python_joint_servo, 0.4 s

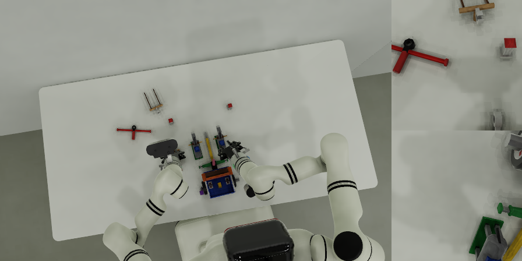R joints 64 98 -152 -108 29 81 -94, 347 -50 104, 48 13 -87, -27 96 -1, 25. L joints -32 -110 123 92 -18 -82 -56, 375 143 48, 38 0 -92, -1 -100 0, 21. Camera 222 81 1385, 16 -3 -99, -25 -97 -1
right.servo_j([1.111, 1.717, -2.655, -1.888, 0.511, 1.406, -1.646])
right.gripper.move(0.025)
left.servo_j([-0.558, -1.924, 2.152, 1.610, -0.310, -1.432, -0.973])
left.gripper.move(0.021)

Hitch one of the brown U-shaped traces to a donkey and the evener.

right.gripper.move(0.026)
left.servo_j([-0.581, -1.913, 2.183, 1.545, -0.329, -1.366, -0.993])
